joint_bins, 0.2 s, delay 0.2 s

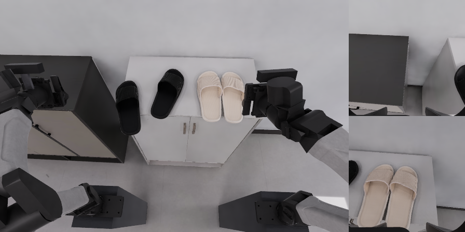R joints 29 69 57 -25 20 13, 321 -206 158, 82 7 -57, 10 -100 1, 65. L joints 31 77 61 -24 22 17, 339 477 136, 81 5 -59, 6 -100 0, 63. Camera -33 37 736, 46 3 -89, 4 -100 -1

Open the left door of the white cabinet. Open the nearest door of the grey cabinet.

140 133 121 139 137 133 197 138 136 123 139 134 133 197
